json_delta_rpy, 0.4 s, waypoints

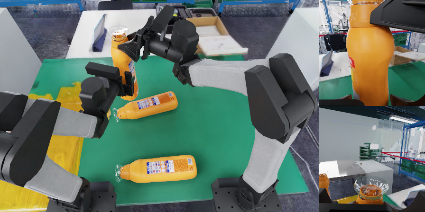R 421 117 366, 41 90 16, 91 -41 -1, 49. L 402 139 232, 96 -30 -2, -30 -96 0, 74. Camera -92 30 736, 58 -3 -81, -3 -100 1

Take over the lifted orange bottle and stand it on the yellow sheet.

{"right": {"position": {"x": 0.1, "y": 0.3, "z": 0.8}, "rotation": {"roll": 0.0, "pitch": 0.1, "yaw": -0.2}, "grip": 0.12}, "left": {"position": {"x": 19.7, "y": 0.6, "z": -2.1}, "rotation": {"roll": -0.7, "pitch": 0.7, "yaw": 1.0}, "grip": 0.44}}
